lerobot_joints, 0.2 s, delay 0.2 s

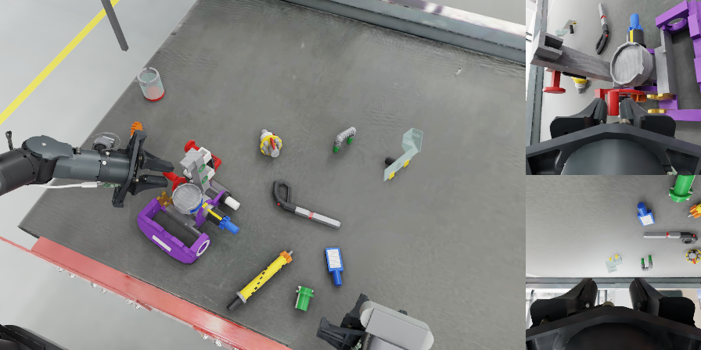R joints -19 52 -35 32 28 -40, 281 -326 179, 83 -3 -56, 4 100 0, 36. L joints 2 101 -61 -73 42 -11, 415 126 98, 47 -65 -60, -66 19 -73, 14. Camera 131 -195 760, 46 17 -87, 35 -94 0
{"right_j1.pos": -18.5, "right_j2.pos": 51.9, "right_j3.pos": -35.4, "right_j4.pos": 32.5, "right_j5.pos": 28.3, "right_j6.pos": -39.9, "right_grip.pos": 43, "left_j1.pos": 2.5, "left_j2.pos": 101.4, "left_j3.pos": -61.3, "left_j4.pos": -72.6, "left_j5.pos": 41.9, "left_j6.pos": -10.7, "left_grip.pos": 16}

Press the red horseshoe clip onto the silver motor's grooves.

{"right_j1.pos": -18.5, "right_j2.pos": 51.9, "right_j3.pos": -35.4, "right_j4.pos": 32.5, "right_j5.pos": 28.3, "right_j6.pos": -39.9, "right_grip.pos": 42, "left_j1.pos": 2.3, "left_j2.pos": 101.7, "left_j3.pos": -61.0, "left_j4.pos": -73.1, "left_j5.pos": 41.4, "left_j6.pos": -9.7, "left_grip.pos": 0}
